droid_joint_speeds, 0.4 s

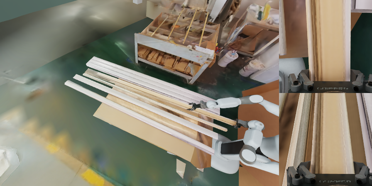R joints 16 75 -88 45 125 -25 22, 793 -151 81, 59 5 -81, 9 -100 0, 79. L joints 10 -83 62 -105 -151 -13 -72, 208 -214 76, -4 -34 -94, 6 -94 34, 74. Camera 1179 606 1304, 23 -45 -86, -88 -47 1

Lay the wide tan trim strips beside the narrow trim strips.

[0.00, -0.01, 0.01, -0.02, 0.02, -0.02, 0.01, 0.63, -0.01, -0.01, 0.00, 0.02, -0.02, 0.04, 0.00, 0.67]
